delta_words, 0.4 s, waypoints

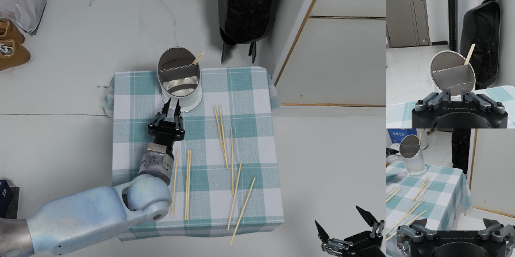R 331 957 142, -27 59 76, 94 1 33, 103. L -50 979 436, 16 33 93, 98 5 -18, 19. Camera 1129, 0 94 35, 100 0 0

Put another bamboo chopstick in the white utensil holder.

L down 20 near 40 tipnear 11 ccw 1 tipleft 1 open 1
